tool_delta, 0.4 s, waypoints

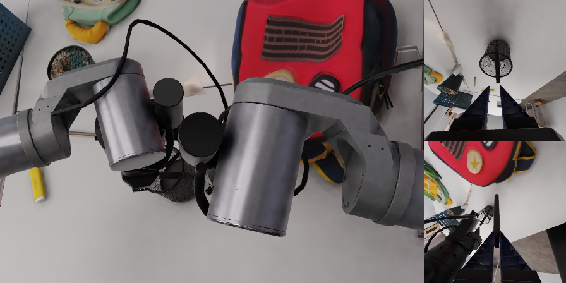R -215 639 186, -35 90 25, 49 40 -77, 12. L -405 726 252, -38 92 9, 10 13 -99, 26. Camera 879, -33 88 33, 93 35 0

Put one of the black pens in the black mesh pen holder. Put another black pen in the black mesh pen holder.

R466436536497478569488 L455430462501522483500
